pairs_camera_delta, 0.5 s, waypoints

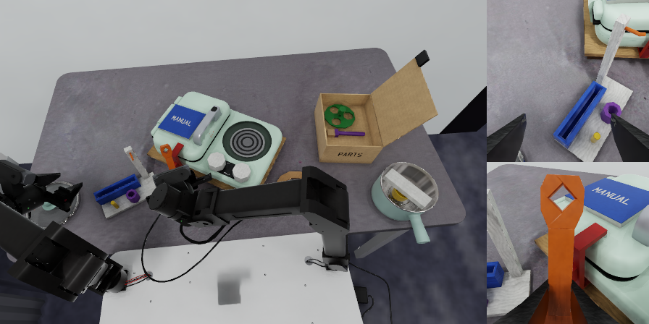R -191 31 798, -39 -48 79, 91 -33 25, 18. L -454 51 745, 32 -32 89, 92 34 -21, 71. Camera 865, -1 -50 -87

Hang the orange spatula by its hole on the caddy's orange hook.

R: position x=-75 y=+26 z=+13 rotation rx=+5.9 ry=-2.9 rz=-6.1 grip=-14 | L: position x=+0 y=+0 z=+0 rotation rx=+0.0 ry=-0.1 rz=+0.0 grip=+1
